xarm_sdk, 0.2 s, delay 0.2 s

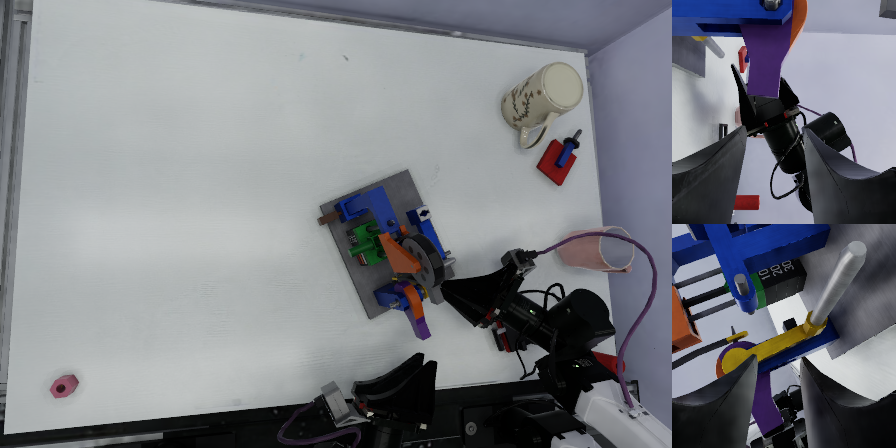R 261 -145 86, 58 73 -37, -37 -17 -91, 31. L 151 -72 117, 97 -25 2, -1 4 100, 43. Camera 297 199 700, 12 -23 -97, -2 -97 23
right.set_servo_cartesian([261.2, -144.5, 85.6, -112.4, 9.9, -42.4])
right.set_gripper_position(320)
left.set_servo_cartesian([151.0, -71.5, 117.4, 89.1, 2.0, 75.3])
left.set_gripper_position(441)

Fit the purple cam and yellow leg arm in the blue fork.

right.set_servo_cartesian([255.5, -159.3, 60.8, -118.6, 11.0, -46.7])
right.set_gripper_position(328)
left.set_servo_cartesian([139.0, -65.5, 114.4, 89.4, 0.5, 76.9])
left.set_gripper_position(447)
